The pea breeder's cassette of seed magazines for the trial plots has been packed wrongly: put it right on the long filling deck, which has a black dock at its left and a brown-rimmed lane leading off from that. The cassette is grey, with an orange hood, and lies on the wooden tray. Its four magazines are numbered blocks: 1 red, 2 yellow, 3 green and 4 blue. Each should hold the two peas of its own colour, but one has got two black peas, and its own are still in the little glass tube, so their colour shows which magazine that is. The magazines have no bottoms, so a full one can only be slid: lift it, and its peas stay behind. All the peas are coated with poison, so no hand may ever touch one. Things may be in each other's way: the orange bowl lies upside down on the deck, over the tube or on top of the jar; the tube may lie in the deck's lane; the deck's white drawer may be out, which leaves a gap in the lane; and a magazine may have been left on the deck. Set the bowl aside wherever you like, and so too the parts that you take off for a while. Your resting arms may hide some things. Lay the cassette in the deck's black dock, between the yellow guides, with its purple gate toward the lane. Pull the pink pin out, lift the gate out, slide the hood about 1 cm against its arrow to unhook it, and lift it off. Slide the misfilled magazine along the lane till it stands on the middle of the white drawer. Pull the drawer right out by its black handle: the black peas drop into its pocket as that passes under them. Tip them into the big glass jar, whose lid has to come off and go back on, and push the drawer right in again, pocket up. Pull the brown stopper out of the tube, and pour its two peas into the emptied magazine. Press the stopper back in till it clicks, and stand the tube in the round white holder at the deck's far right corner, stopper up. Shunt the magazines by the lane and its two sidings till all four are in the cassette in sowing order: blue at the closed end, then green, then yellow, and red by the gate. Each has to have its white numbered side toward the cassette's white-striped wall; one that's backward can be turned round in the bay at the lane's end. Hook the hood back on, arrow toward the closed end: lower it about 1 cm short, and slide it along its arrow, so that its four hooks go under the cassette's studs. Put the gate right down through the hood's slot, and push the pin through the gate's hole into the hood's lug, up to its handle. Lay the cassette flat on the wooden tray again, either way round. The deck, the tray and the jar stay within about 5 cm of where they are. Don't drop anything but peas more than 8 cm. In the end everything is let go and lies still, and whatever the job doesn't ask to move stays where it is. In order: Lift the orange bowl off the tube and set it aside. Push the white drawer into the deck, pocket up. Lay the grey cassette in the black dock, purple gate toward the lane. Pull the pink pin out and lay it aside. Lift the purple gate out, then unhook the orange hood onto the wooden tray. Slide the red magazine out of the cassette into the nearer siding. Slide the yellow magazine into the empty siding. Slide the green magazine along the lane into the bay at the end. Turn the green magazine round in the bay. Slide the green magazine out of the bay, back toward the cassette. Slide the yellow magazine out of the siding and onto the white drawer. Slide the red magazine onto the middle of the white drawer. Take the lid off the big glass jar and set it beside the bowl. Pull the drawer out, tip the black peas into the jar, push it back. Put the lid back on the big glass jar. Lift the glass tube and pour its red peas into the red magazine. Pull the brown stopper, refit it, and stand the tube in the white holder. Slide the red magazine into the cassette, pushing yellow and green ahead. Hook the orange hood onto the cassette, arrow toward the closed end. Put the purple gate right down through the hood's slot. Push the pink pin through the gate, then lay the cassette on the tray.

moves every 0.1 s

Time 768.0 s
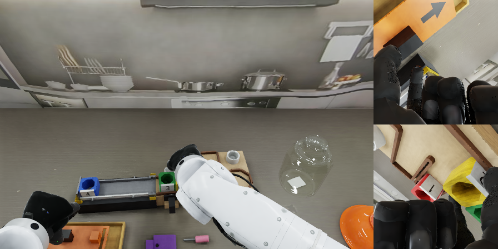C543 R498654363500600501513501401040e567606274 L428652327501600506495494600032e375579240

R491501499
R490501499
R492500499
R493500499
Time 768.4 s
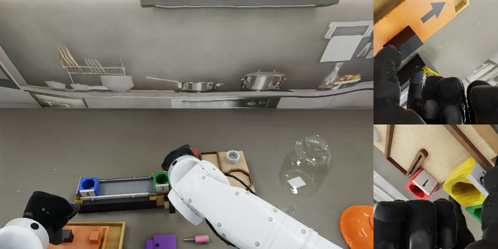C543 R494654363500600501513501401040e564606275 L428652327501600506495494600032e375579240

R492500499
R493501500
R494501500
R498501500
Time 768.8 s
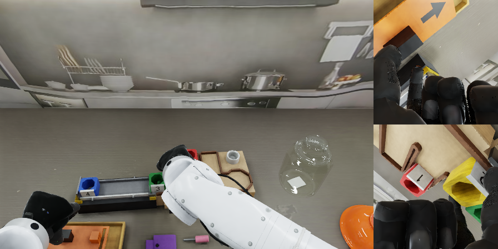C543 R491654363500600501513501401040e562606276 L428652327501600506495494600032e375579240

hold
hold
hold
hold
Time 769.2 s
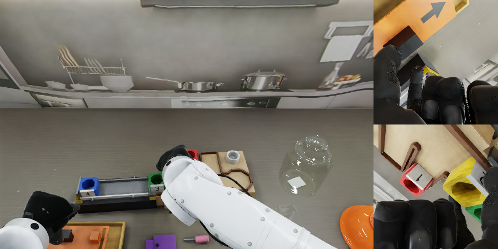C543 R491654363500600501513501401040e562606276 L428652327501600506495494600032e375579240

hold
hold
hold
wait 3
R500500500500500500520
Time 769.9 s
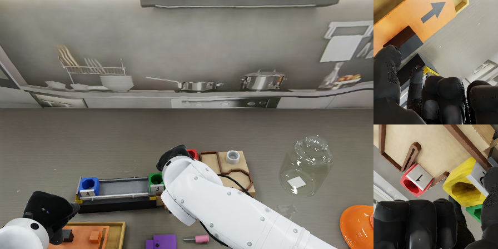C543 R491654363500600501513501401040e562606276 L428652327501600506495494600032e375579240

R500500500500500500520
R500500500500500500516
hold
hold
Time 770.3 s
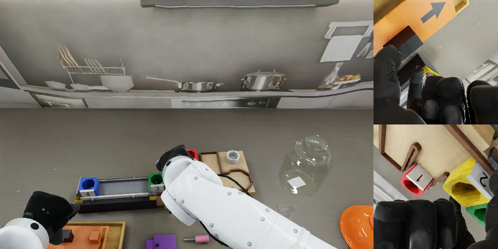C543 R491655363500600501513501401052e562606276 L428652327501600506495494600032e375579240

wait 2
R504485507
R508470514
R512475526
R514490530
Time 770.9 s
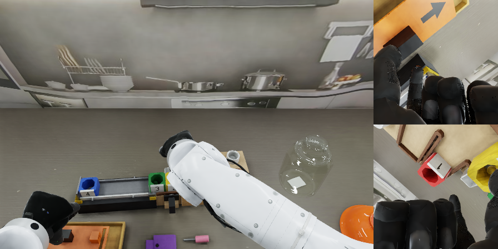C543 R495647370500600501513501401052e563603279 L428652327501600506495494600032e375579240

R515500527
R508499516
R505498512500500500505
R504499512500500500505
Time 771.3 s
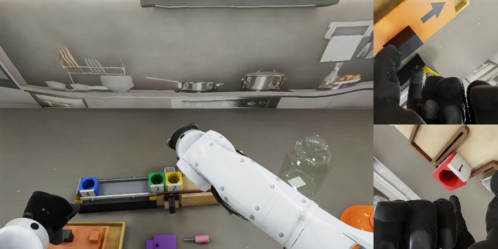C543 R499648376501600501513501401054e563601282 L428652327501600506495494600032e375579240

R506499514
R504499511
R503499509
R502499507
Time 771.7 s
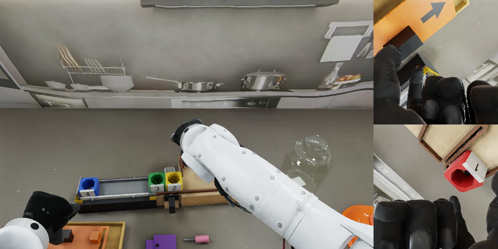C543 R501647381501600501512501401056e562600284 L428652327501600506495494600032e375579240

R502499507
R501499507
R501499507
R501499504
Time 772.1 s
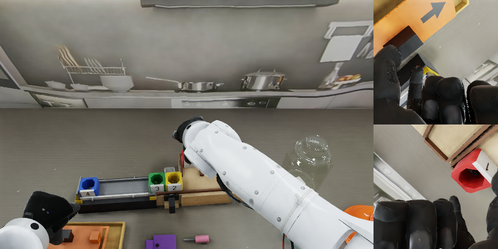C543 R502647383501600501512501401056e561599285 L428652327501600506495494600032e375579240

hold
hold
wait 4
R499508500
R499515500
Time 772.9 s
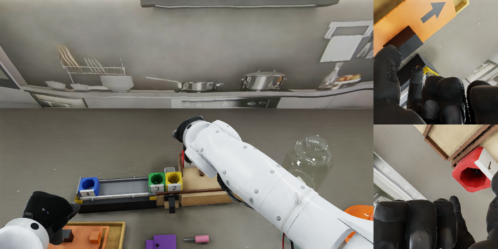C543 R502649384500600501513501401056e560599285 L428652327501600506495494600032e375579240

R500520499
R500521499
R500514499499500500460
R500506498499500500460
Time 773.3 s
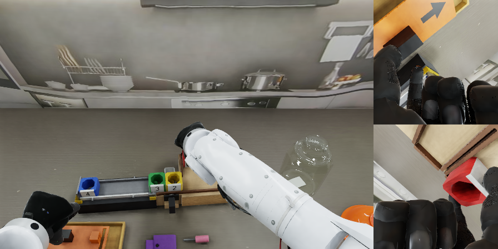C543 R502654384500600501512501401040e559600284 L428652327501600506495494600032e375579240

R499502499500500500465
R499502499500500500465
R500502498499500500465
R501501486
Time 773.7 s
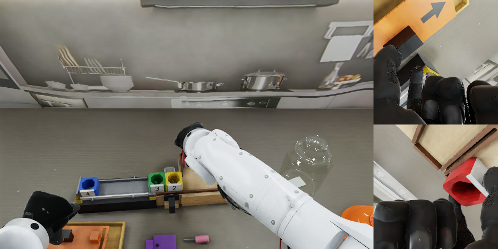C543 R502654383500600501512501401040e560600284 L428652327501600506495494600032e375579240

R502501475
R502502470
R502502469
R502501469
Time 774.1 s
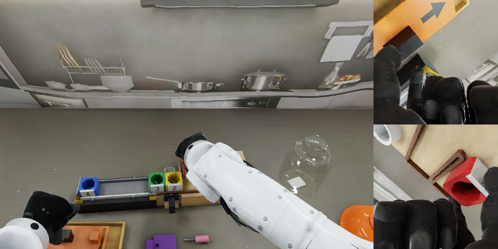C543 R503654374500600500512500401040e565603279 L428652327501600506495494600032e375579240

R503502469
R502502477
R501502484
R498501493
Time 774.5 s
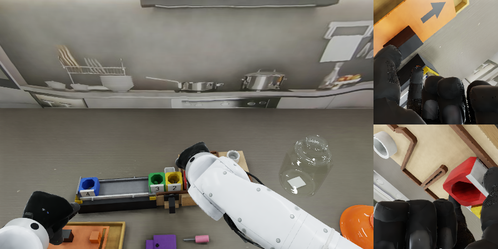C543 R504654365500600500513500401040e570605274 L428652327501600506495494600032e375579240

R495502496
R485502497
R478501497
R477500497
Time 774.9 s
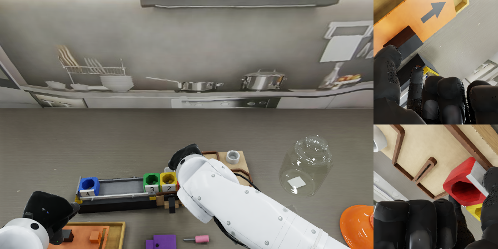C543 R498654364500600500513500401040e567606274 L428652327501600506495494600032e375579240

R487501498
R490501499
R490501499
R488500498
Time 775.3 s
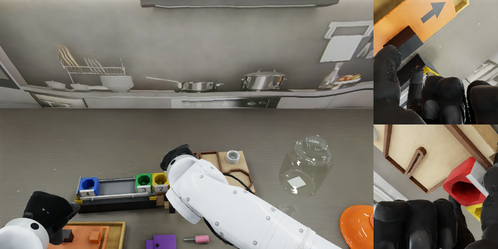C543 R493654363500600500513500401040e563606276 L428652327501600506495494600032e375579240

R491501499
R492501499
R492500499
R492500499
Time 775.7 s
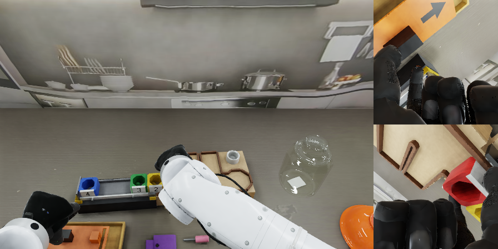C543 R490654363500600500513500401040e561606276 L428652327501600506495494600032e375579240

R493500499
R496501499
hold
hold
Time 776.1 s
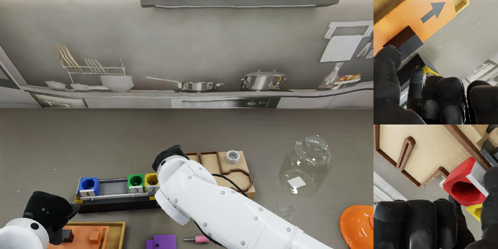C543 R489654363500600500513500401040e560606276 L428652327501600506495494600032e375579240

hold
hold
hold
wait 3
R500500500500500500520
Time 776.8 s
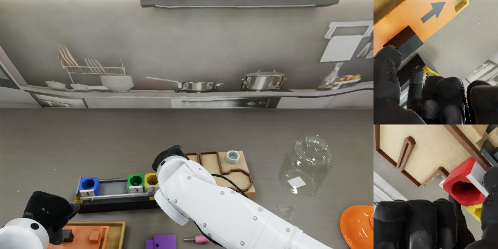C543 R489654363500600500512500401040e559606276 L428652327501600506495494600032e375579240

R500500500500500500520
R500500500500500500516
hold
hold
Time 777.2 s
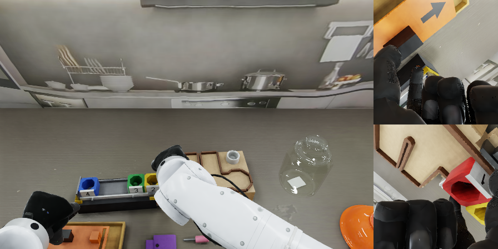C543 R488654363500600500513500401052e560606276 L428652327501600506495494600032e375579240

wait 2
R511482501
R522465502
R532468507502499500507
R535482507502499500507
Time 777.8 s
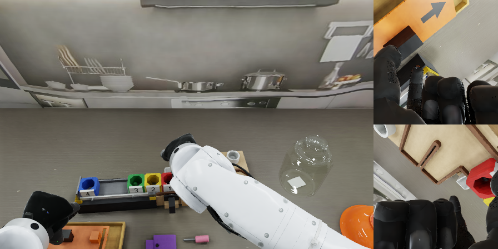C543 R497645364500600500513500401057e568604276 L428652327501600506495494600032e375579240

R537491505
R523495503
R524494503
R530493502500498500500
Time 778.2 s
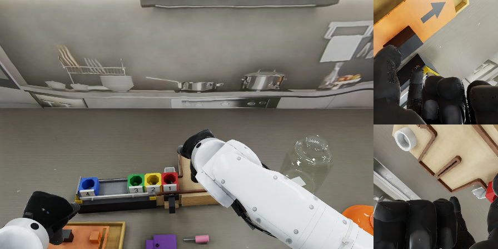C543 R508642365500600500514500401058e576602274 L428652327501600506495494600032e375579240

R539491505
R525494503
R523494503500500500505
R528493503500499501505
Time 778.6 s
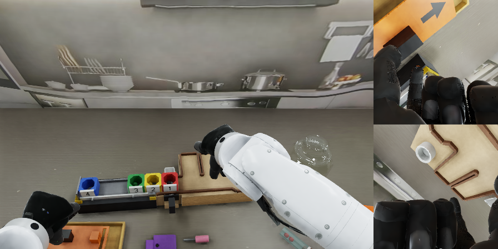C543 R519639366500600500515500401062e583600272 L428652327501600506495494600032e375579240

R539491505
R526494503
R524495503
R529493503
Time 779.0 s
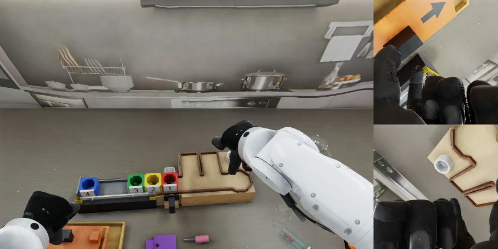C543 R531637368499600501515501401063e590596269 L428652327501600506495494600032e375579240

R539491505500500499500
R525494503
R524494503500500500506
R529493503500499500506
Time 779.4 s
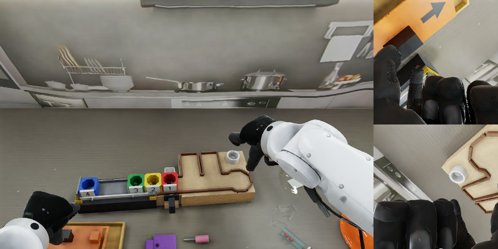C543 R542634369500600500516500401066e596593266 L428652327501600506495494600032e375579240

R540491505
R526495503
R525495503
R529494502500499500500
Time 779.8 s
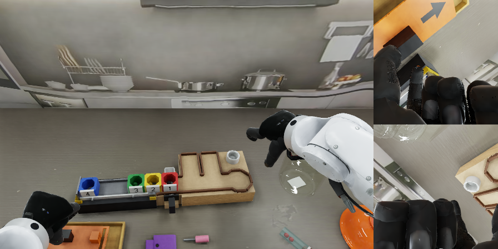C543 R553631370500600501517501401068e601589264 L428652327501600506495494600032e375579240

R540491504
R526495503
R525495503500500500506
R530493503500498501506
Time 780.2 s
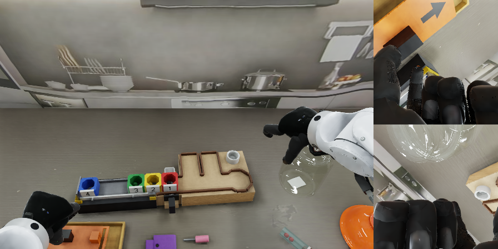C543 R562630371500600500518500402070e604586262 L428652327501600506495494600032e375579240

R539490505
R527492504
R520494503
R518495502
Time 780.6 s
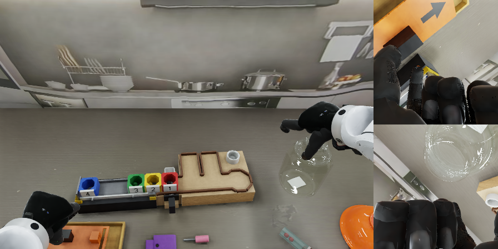C543 R574627373500600501518501402073e607582260 L428652327501600506495494600032e375579240

R519495503
R515495502
R512496502
R511496501
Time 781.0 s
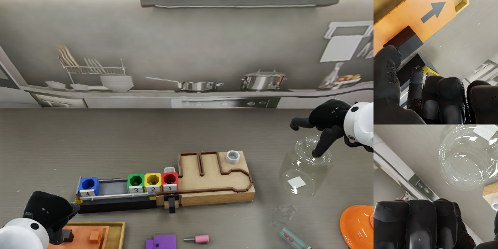C543 R580626374500600501518501402073e608581260 L428652327501600506495494600032e375579240

R509497501
R509497501
R508497501
R509497501
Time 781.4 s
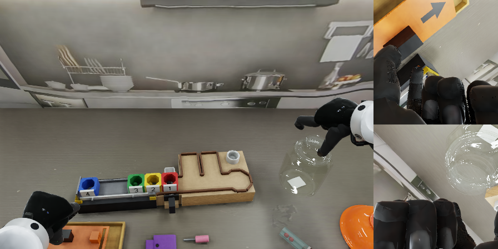C543 R582625374500600501518501402073e609580260 L428652327501600506495494600032e375579240

R506497501
R503498501
hold
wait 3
R501507500
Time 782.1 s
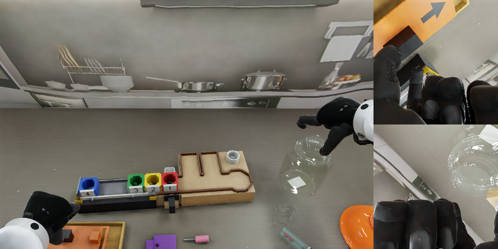C543 R584625374500600501518501402073e609580260 L428652327501600506495494600032e375579240

R501515500
R501522499
R500523499
R500514500499500500460
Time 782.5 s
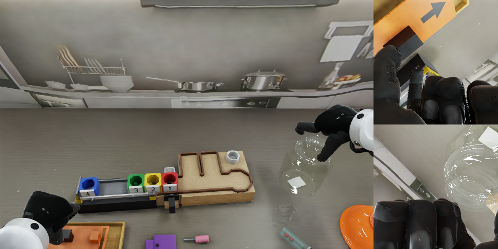C543 R584631375500600501518501402065e608581260 L428652327501600506495494600032e375579240

R499506499499500500460
R500502499500500500460
R500502499500500499460
R500502499500500499460
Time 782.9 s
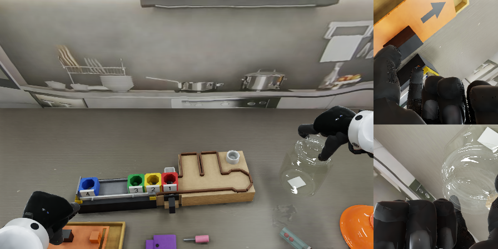C543 R584632375500600501518501402056e608581260 L428652327501600506495494600032e375579240

R500496499
R500490499
R510481499
R520474500
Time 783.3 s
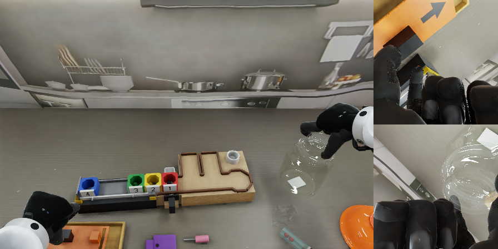C543 R586628374500600500518500402056e609580259 L428652327501600506495494600032e375579240

R532482500
R537493499
R540499498
R527498499
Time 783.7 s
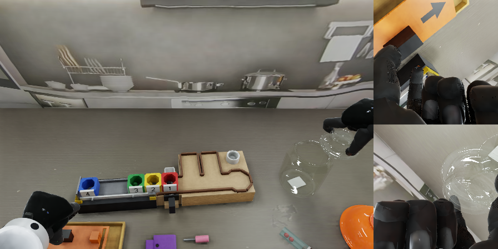C543 R599625373500600500518500402056e611577258 L428652327501600506495494600032e375579240

R525504499
R528512499
R535517498
R523525498
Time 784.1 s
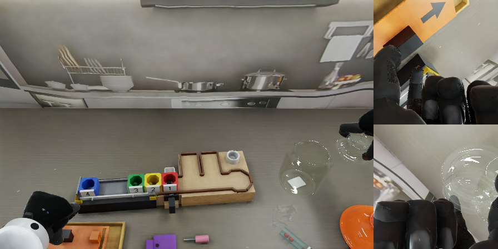C543 R611630373501600501518501402056e610577259 L428652327501600506495494600032e375579240

R513532499
R507538499
R505525499
R505524499
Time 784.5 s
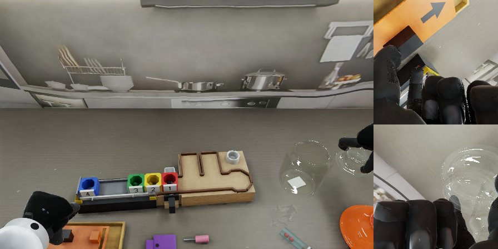C543 R614641372500600501518501402056e608580261 L428652327501600506495494600032e375579240

R506530501
R506536499
R503524500
R504519501
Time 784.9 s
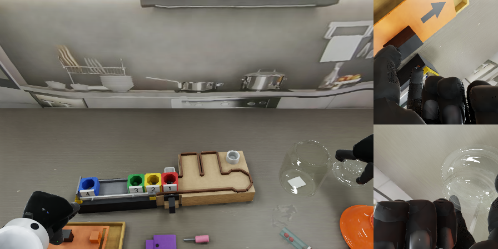C543 R616653372500600501518501402056e604584265 L428652327501600506495494600032e375579240

R503518502
R502518500
R502514501
R502511501
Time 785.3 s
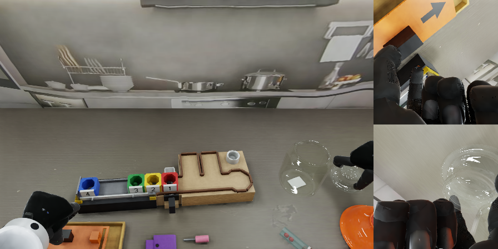C543 R617659372500600501518501402056e600585269 L428652327501600506495494600032e375579240

R501507501
R500506501
R500506501
R500507501
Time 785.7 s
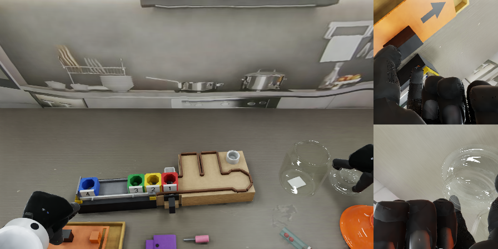C543 R617662372500600501518501402056e599586271 L428652327501600506495494600032e375579240

R500507501
R500506501
R499504501
R499503500
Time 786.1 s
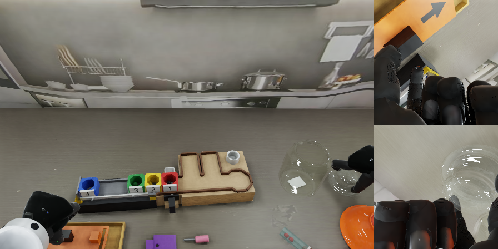C543 R617664373500600501517501402056e597586273 L428652327501600506495494600032e375579240

R499503499
R499503499
R499503499
R499503499
R499503499
R499503499
R499503499
R499503499
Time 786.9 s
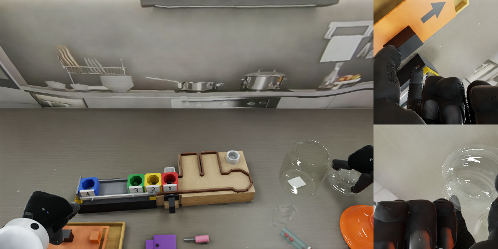C543 R617664373500600502517502402056e596586273 L428652327501600506495494600032e375579240

R499503499499499500525
R499503498499499500525
R499502498499500500517
hold
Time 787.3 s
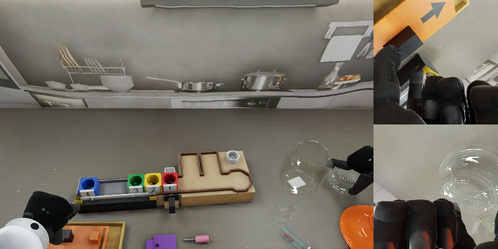C543 R617664373500600501518501402073e596586273 L428652327501600506495494600032e375579240

hold
R501501499
R501501499
R498479499500499499500
R495456498
